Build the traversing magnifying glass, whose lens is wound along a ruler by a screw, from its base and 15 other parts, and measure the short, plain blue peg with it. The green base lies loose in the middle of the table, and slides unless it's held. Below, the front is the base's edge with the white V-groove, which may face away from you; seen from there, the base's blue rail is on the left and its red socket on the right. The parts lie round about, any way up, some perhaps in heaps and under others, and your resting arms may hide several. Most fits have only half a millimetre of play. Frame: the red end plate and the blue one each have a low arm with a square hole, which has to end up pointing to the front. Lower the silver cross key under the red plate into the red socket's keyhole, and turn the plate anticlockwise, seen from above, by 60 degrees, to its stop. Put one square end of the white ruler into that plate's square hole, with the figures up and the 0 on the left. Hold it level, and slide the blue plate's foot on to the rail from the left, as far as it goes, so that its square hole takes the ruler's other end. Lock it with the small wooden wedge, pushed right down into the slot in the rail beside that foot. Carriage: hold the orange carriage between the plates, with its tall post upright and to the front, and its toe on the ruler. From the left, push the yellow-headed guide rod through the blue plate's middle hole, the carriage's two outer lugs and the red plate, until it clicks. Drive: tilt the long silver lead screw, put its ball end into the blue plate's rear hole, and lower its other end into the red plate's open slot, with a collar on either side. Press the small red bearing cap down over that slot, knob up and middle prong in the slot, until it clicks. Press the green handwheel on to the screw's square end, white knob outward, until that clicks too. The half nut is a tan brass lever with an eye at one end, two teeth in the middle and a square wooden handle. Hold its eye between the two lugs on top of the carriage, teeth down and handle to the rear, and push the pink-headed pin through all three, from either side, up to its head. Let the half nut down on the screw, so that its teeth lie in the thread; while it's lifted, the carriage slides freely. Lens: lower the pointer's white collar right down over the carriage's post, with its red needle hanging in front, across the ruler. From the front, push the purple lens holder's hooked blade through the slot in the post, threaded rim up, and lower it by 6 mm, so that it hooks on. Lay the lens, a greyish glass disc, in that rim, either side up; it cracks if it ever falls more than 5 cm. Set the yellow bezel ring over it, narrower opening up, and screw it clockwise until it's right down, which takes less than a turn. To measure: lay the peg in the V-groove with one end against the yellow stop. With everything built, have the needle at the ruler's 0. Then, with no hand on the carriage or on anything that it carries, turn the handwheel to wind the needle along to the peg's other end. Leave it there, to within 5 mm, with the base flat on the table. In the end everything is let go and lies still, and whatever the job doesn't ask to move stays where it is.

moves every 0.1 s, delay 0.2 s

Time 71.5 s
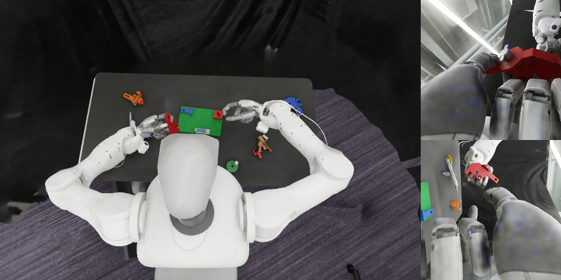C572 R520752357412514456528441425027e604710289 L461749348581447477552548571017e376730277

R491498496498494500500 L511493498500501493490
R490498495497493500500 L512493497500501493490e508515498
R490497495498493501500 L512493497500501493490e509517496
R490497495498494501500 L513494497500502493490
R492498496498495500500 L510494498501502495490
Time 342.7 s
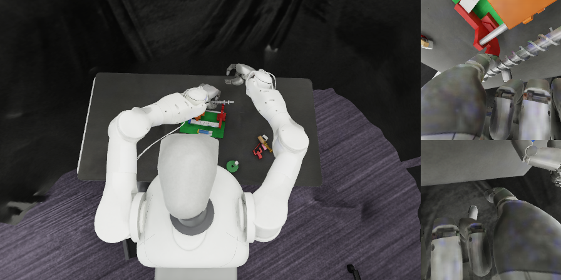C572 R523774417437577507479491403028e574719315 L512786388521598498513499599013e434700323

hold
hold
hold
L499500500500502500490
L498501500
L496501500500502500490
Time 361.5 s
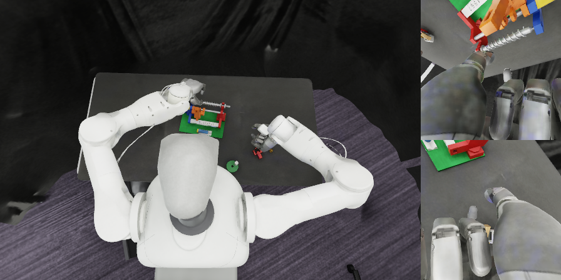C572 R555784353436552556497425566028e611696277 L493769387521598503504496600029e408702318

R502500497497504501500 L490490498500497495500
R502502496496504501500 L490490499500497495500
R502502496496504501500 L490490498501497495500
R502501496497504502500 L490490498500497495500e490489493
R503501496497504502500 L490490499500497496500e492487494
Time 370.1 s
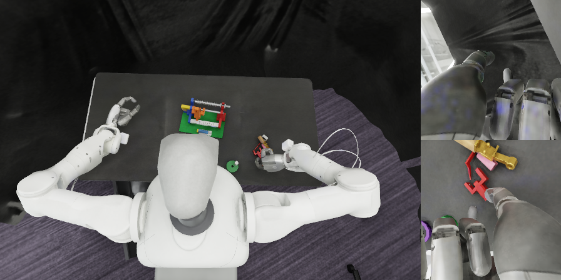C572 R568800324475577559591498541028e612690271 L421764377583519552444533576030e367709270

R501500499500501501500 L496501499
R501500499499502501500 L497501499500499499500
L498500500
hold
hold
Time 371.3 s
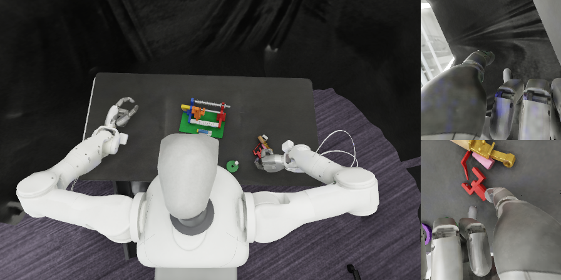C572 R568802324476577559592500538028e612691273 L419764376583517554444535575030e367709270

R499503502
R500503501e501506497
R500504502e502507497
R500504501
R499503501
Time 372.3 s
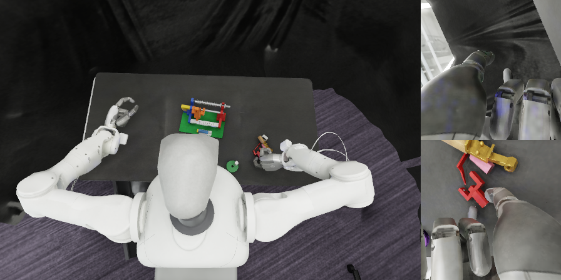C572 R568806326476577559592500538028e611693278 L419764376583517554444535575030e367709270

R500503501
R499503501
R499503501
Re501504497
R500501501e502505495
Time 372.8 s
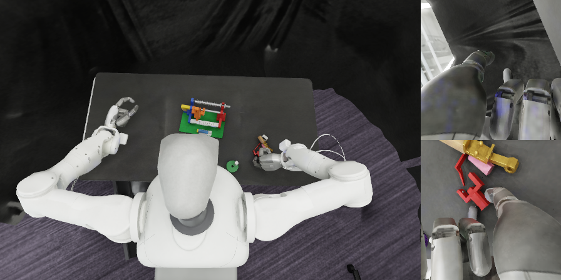C572 R567808326476577559592500538028e610695278 L419764376583517554444535575030e367709270

R501503501
R500502501
hold
hold
hold
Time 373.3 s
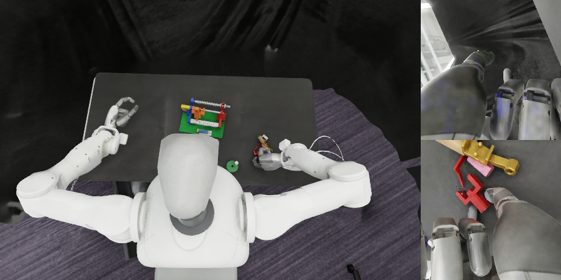C572 R567809327476577559592500538028e611696278 L419764376583517554444535575030e367709270

hold
R500500500500500500471
R500500500500500500471
R500500500500500500491
R500500500500500500491
R500500500500500500491
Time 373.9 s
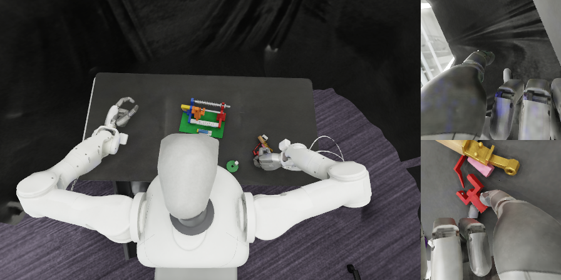C572 R567809327476577559592500538012e611696278 L419764376583517554444535575030e367709270

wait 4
R500494500
R500488500
R500487500
R500486500
R501491500
R498492503503497497491
R496490505505493494491
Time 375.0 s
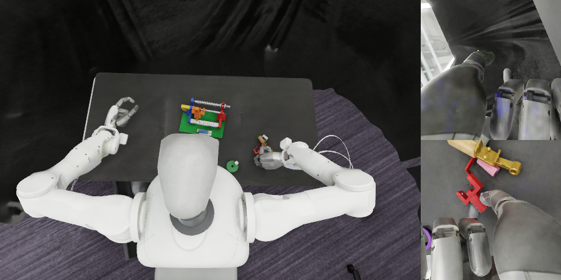C572 R567803327476577559592500538012e613695271 L419764376583517554444535575030e367709270

R495488506506492493491
R497493503503495496491
R498493504503495496491
R496490506505492494491
R495488506506491494491
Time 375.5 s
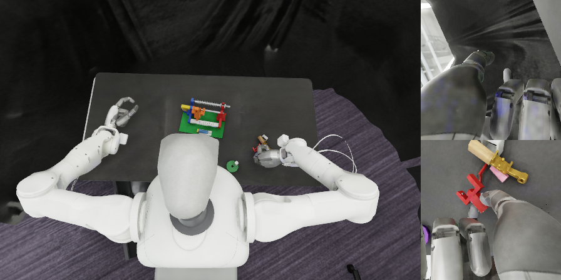C572 R566798329476575561587488548012e613695267 L419764376583517554444535575030e367709270

R497494503503495496491
R497494504503495496491
R496490505505493494491
R495488506506492493491
R497493504503495496491
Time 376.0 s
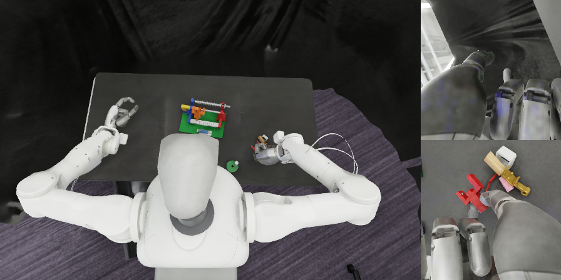C572 R564793332476573564578476557012e614695266 L419764376583517554444535575030e367709270

R497493504503495496491
R496490505505492494491
R495488506505491493491
R497493504503495496491
R497493504504495496491
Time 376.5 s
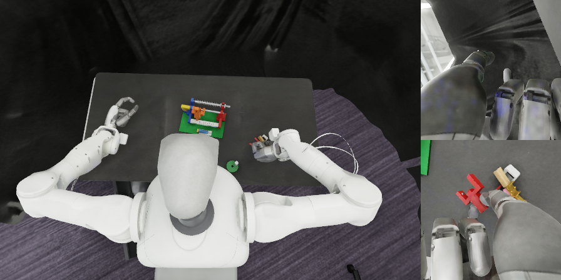C572 R562788335475570567567463564012e614695265 L419764376583517554444535575030e367709270

R496490505505493494491
R495489506505492493491
R497494503503495496491e499493506
R497494504504494496491
R495490507506491494491
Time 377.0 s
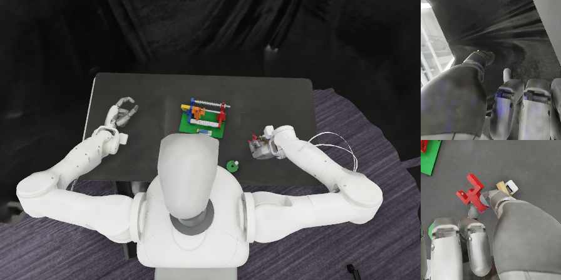C572 R560783338474568569555452568012e613694266 L419764376583517554444535575030e367709270

R495491506506492494491
R494491507507491493491
R493491508508489492491
R495494506505492494491
R495495506506491494491e494484512
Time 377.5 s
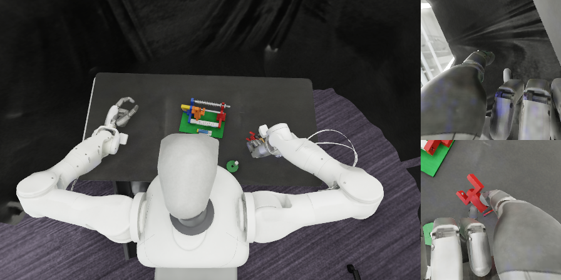C572 R557778341471563572537438570012e613690269 L419764376583517554444535575030e367709270

R494493508509488492491e492480515
R496494506506492495491
R495495505505492495491
R493494508508489493491
R495496505506493495491e491483512
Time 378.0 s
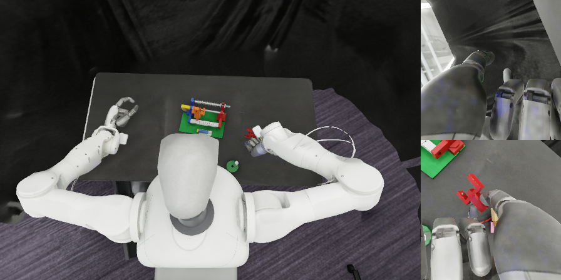C572 R554775345466559573518427566012e610683275 L419764376583517554444535575030e367709270

R495496505506493495491e489480513
R494493508508488492491
R496496505505492495491
R495496505505492495491
R493494508509488493491e488484512
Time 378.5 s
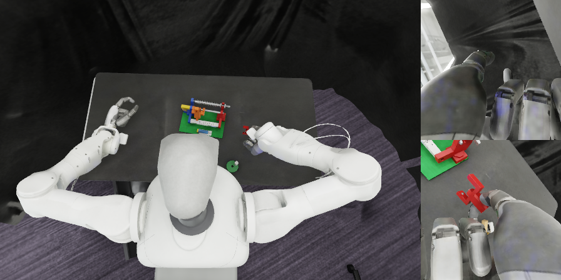C572 R551772349460554574497419558012e606676281 L419764376583517554444535575030e367709270

R495496506506493495491e489485510
R495496505505492495491
R493494508509488493491
R496497505506493495491
R496498505506492495491
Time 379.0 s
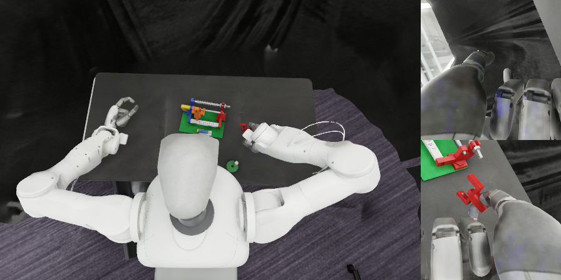C572 R548769353453550573479413545012e602671286 L419764376583517554444535575030e367709270

R493496508509488493491e489491510
R492496509510487493491e488491512
R492496510510486493491
R492496510510486492491
R492497510510486492491
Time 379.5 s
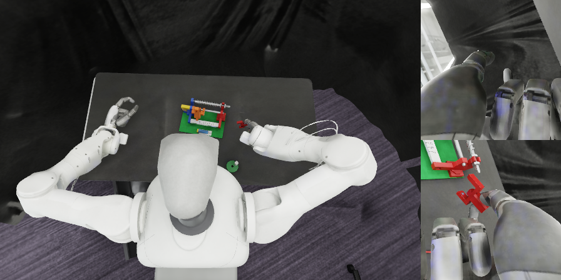C572 R544767357444545570461412525012e597668290 L419764376583517554444535575030e367709270

R492497509510486493491
R492496509510487493491
R492497510510487492491
R492497510510486492491
R492498510510486493491e494502508
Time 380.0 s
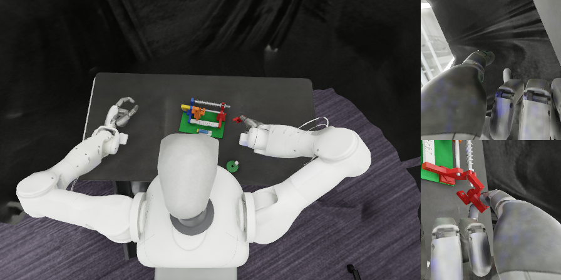C572 R539764362433541562445417496012e592666296 L419764376583517554444535575030e367709270

R492499510510486493491e496504507
R492500510510487493491
R492500510510487493491
R496500505506492496491
R496500505505493496491
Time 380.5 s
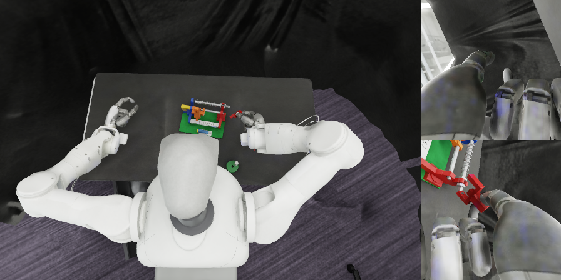C572 R535763368424541551439429466012e588666301 L419764376583517554444535575030e367709270

R494500507507490495491e501507504
R495501506506491496491e505509501
R497501506505493496491
R495500506506492495491
R495500506506492496491
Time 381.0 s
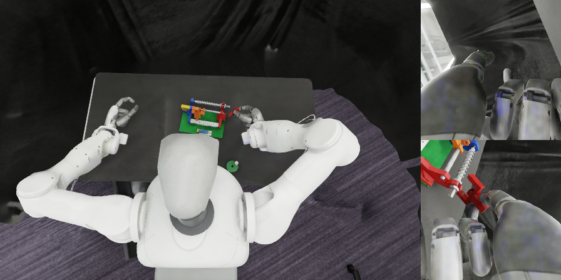C572 R532764371420542543440439449012e587668303 L419764376583517554444535575030e367709270

R497500504504494497491e505507500
R497501504504495497491e508509498
R498501505504496497491
R498501504504495497491
R497501504504495497491
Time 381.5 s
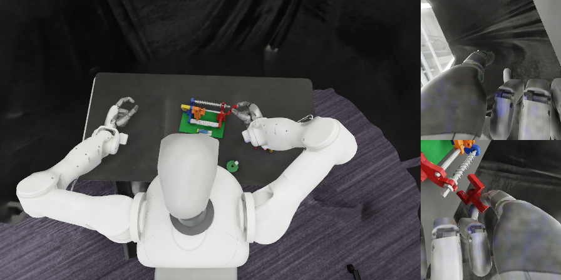C572 R530764373418545537443448436012e586670305 L419764376583517554444535575030e367709270

R497501503503496498491e505507499
R498501503502496498491e508508498
R500502503502497498491
R499501502502497499491
R498501502502498499491
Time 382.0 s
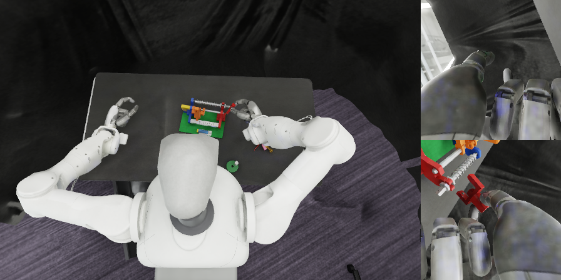C572 R528764375418547532446454429012e587672305 L419764376583517554444535575030e367709270

R498502502502498498491
R498502502502497498491e505507499
R499501502502497498491e507508498
R500502503502498498491
R499502503502498498491
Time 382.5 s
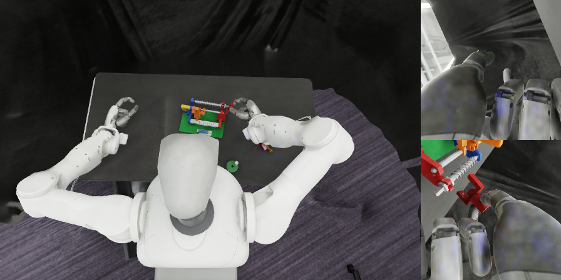C572 R527765376417548530449458425012e587674306 L419764376583517554444535575030e367709270

R498501502502497499491
R498501502503497499491
R499501502e504506499
Re505504497
hold
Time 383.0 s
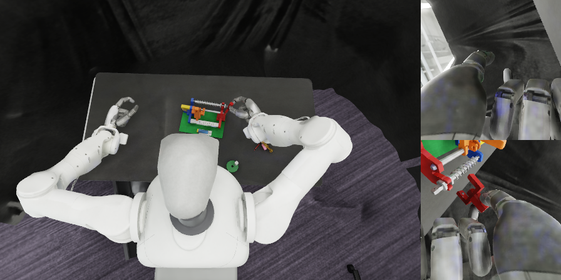C572 R526766377417549528451463421012e587676307 L419764376583517554444535575030e367709270

hold
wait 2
R498504503503495497491
R495508507506491494491
R493508507506492494491
R493507506506492495491
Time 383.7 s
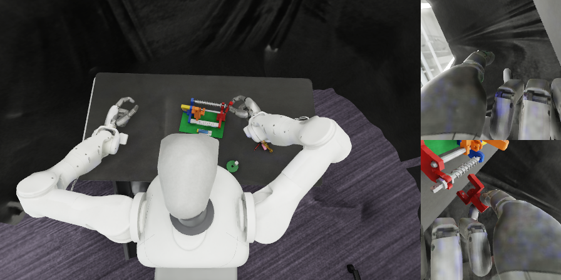C572 R526767378418551526454467417012e587677308 L419764376583517554444535575030e367709270

R494507506506492495491e499511504
R495507505505493496491e502512502
R498506505504495497491
R496505504504495497491
R496505503504495497491
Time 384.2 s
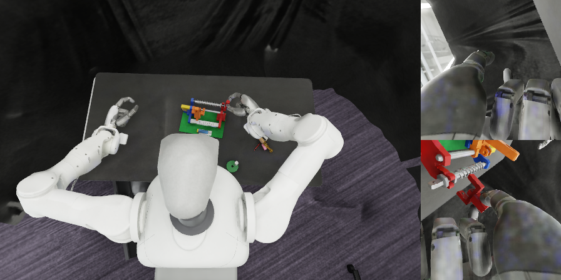C572 R523771381420556520464480409012e584681311 L419764376583517554444535575030e367709270

R496504503503495497491
R497504503503495497491e503508500
R497504503503496497491e505509499
R499504503502497498491
R498502502502498499491
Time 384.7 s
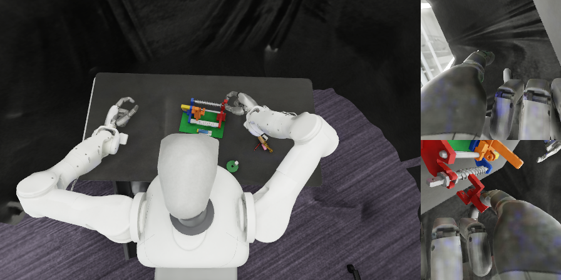C572 R521773383421560516471488405012e582684313 L419764376583517554444535575030e367709270

R498502501502498498491
R498502502502497498491
R498502502502497499491e504507499
R498503501501498499491e505508498
R500503502501499498491
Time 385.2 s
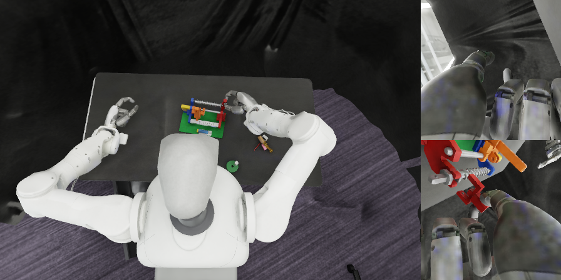C572 R520774384423562515476493403012e581686314 L419764376583517554444535575030e367709270

R499502502502498498491
R498502502502497499491
R498502502501497499491
R498502501501498498491
R498502501502498498491e504507498
